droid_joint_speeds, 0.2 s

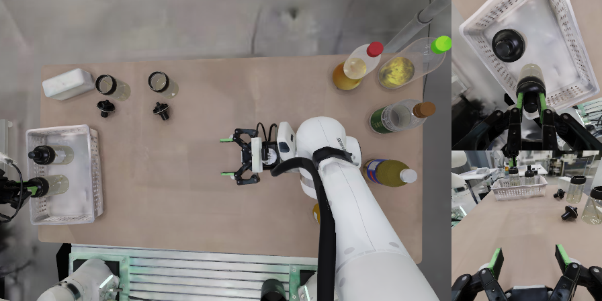R joints 12 12 -2 -138 91 107 -148, 441 -89 79, -3 97 -24, 100 3 0, 82. L joints -17 -37 20 -150 13 116 24, 358 439 158, 0 0 -100, -47 -88 0, 22. Camera 449 -206 852, 1 14 -99, 0 -99 -14

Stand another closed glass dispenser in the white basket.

[0.00, 0.00, 0.00, 0.00, 0.00, 0.00, 0.00, 0.00, 0.00, 0.02, 0.01, -0.04, 0.01, 0.06, 0.00, 1.00]
